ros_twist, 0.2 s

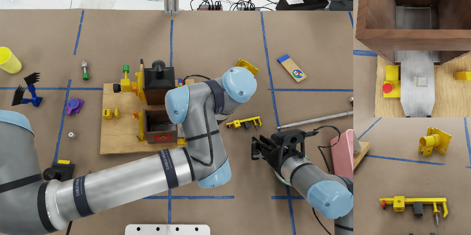R 380 -300 55, 64 18 -74, 22 -97 -4, 25. L 421 -103 61, 0 18 -98, 100 6 1, 23. Camera 187 -18 796, 35 -1 -94, 0 -100 1

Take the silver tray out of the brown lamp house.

right_twist: {linear: {x: 0.000, y: 0.000, z: 0.000}, angular: {x: 0.00, y: 0.00, z: 0.00}}
right_gripper: {position: 0.025}
left_twist: {linear: {x: -0.001, y: 0.002, z: -0.001}, angular: {x: 0.00, y: 0.00, z: 0.00}}
left_gripper: {position: 0.034}
